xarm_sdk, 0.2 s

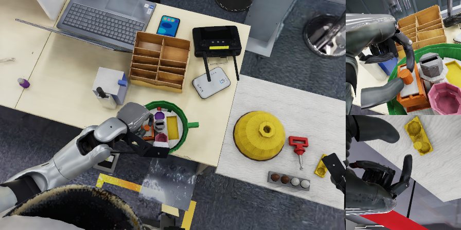R 377 -582 84, 9 25 -97, 95 -32 0, 27, tips 66 129 79, 21 156 113, 8 114 53, -11 115 52, -33 111 53. L 347 55 119, 5 -20 -98, -89 43 -13, 16, tips 43 -116 88, 16 -135 113, -6 -101 57, -21 -103 55, -45 -99 55. Camera 157 -85 1002, 28 7 -96, 26 -97 0
right.set_servo_cartesian([376.9, -581.8, 84.4, 179.8, -15.1, 71.1])
right.set_gripper_position(259)
right.move_thumb(66.0, 128.7, 78.6)
right.move_index(20.7, 156.4, 112.8)
right.move_middle(8.1, 113.6, 53.4)
right.move_ring(-11.3, 114.7, 52.1)
right.move_little(-33.5, 110.8, 52.5)
left.set_servo_cartesian([347.4, 55.1, 119.3, -172.4, -9.0, -117.0])
left.set_gripper_position(164)
left.move_thumb(43.1, -115.7, 88.0)
left.move_index(15.7, -134.8, 112.9)
left.move_middle(-6.0, -100.7, 57.4)
left.move_ring(-21.1, -103.2, 55.5)
left.move_little(-44.7, -99.3, 55.4)

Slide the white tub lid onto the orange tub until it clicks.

right.set_servo_cartesian([377.0, -580.4, 83.5, 179.9, -15.2, 71.3])
right.set_gripper_position(251)
left.set_servo_cartesian([349.8, 56.9, 119.5, -172.4, -8.7, -116.8])
left.set_gripper_position(0)
left.move_thumb(43.3, -115.5, 88.3)
left.move_index(15.7, -134.6, 112.8)
